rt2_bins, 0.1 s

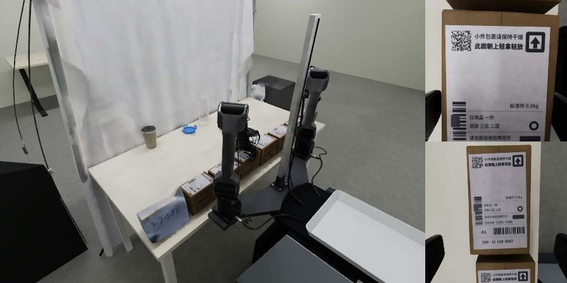R 153 -595 188, 1 -25 -97, -100 -1 0, 99. L 149 1 101, 1 -26 -96, -100 -2 -1, 98. Camera -414 759 815, 60 -57 -56, -69 -73 0

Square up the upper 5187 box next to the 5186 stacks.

0 129 128 129 128 128 128 0 128 129 132 128 128 128 0
